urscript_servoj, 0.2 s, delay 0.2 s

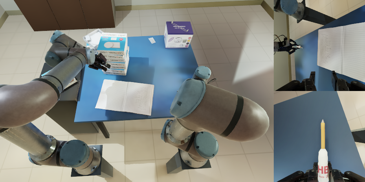R joints 60 -97 146 -139 -90 -99, 330 -343 31, 0 0 -100, -94 35 0, 20. L joints 82 -84 109 -112 -138 4, 476 174 245, -13 -73 -67, 11 66 -74, 35. Camera -161 21 974, 53 -2 -85, -6 -100 -1
servoj([1.0457, -1.6953, 2.5468, -2.4203, -1.5784, -1.7298]) # right
rq_move(196) # right
servoj([1.4363, -1.4671, 1.9034, -1.9485, -2.4055, 0.0781]) # left
rq_move(153) # left

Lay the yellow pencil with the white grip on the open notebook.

servoj([1.1405, -1.7266, 2.5138, -2.3552, -1.5782, -1.6440]) # right
rq_move(254) # right
rq_move(154) # left
